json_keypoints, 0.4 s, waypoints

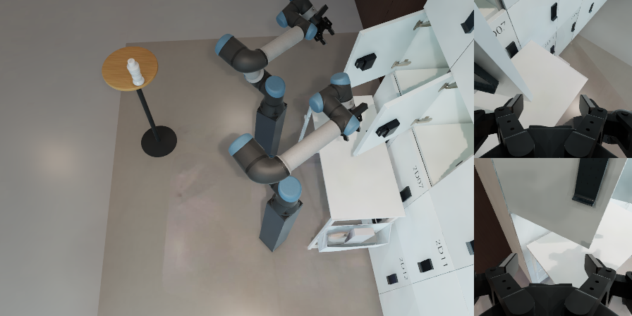R -291 -466 413, -64 51 -58, 62 79 1, 83. L -282 147 430, -32 46 -83, 80 60 2, 70. Camera 301 950 1838, -3 -45 -89, -100 7 0
{"right": {"points": [-213.9, -526.4, 482.2, -322.5, -506.0, 412.7, -259.3, -425.1, 413.4]}, "left": {"points": [-242.8, 92.3, 529.9, -245.5, 174.2, 431.3, -317.7, 120.0, 429.6]}}

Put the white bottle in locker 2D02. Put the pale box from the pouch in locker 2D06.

{"right": {"points": [-114.2, -579.5, 474.0, -216.0, -614.9, 400.4, -199.7, -513.5, 400.7]}, "left": {"points": [-234.7, 238.0, 555.9, -215.8, 283.5, 437.5, -277.2, 217.1, 436.7]}}
